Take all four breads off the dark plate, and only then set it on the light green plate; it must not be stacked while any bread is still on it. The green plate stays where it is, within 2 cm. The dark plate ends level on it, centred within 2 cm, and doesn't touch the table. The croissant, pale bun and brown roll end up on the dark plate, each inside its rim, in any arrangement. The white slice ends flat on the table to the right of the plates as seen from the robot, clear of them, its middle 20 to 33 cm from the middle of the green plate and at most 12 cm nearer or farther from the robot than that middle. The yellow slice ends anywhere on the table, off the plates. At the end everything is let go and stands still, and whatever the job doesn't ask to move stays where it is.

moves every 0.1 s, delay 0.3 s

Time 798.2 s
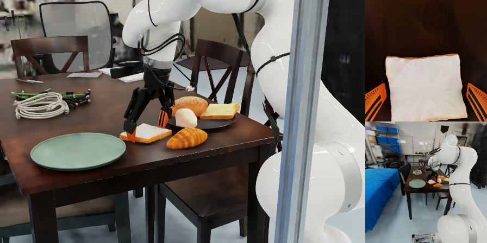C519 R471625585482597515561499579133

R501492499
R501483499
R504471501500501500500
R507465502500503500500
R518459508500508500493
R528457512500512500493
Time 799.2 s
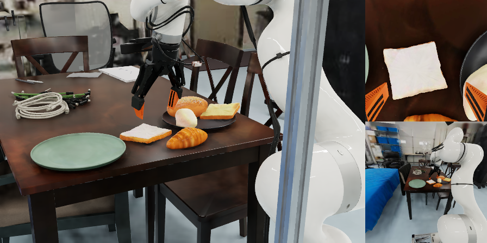C519 R483604589485598516574500567125

R524486511500511500494
R517490508500508500500
R513492506500506500493
R513493506500506499493
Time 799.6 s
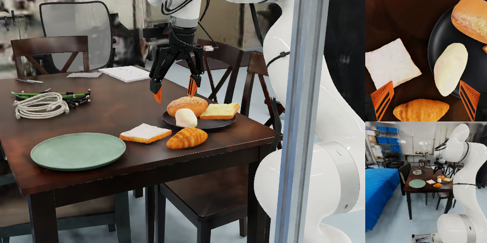C519 R496596595489598518586500550112

R512494505500505499495
R509495504500504500500
R508496504500504500500
R506497503
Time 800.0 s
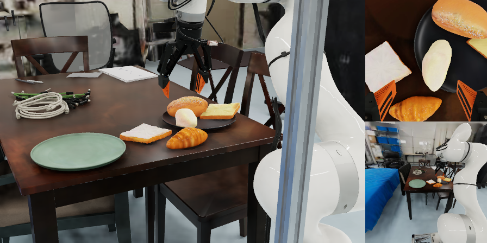C519 R501593597492598519590499543105

R505498502500502500500
R505498502
R505497502499502500500
R505497502499503500500
